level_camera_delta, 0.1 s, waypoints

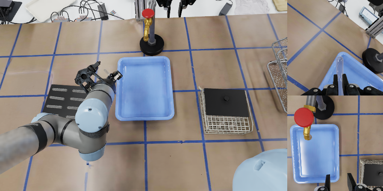R 77 398 446, 0 100 0, 100 0 3, 30. L -152 641 369, -2 66 75, 78 -46 42, 10. Camera 806, -3 91 41, 100 3 0

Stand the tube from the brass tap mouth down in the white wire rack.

R500500500500500500499 L571495563532515524490
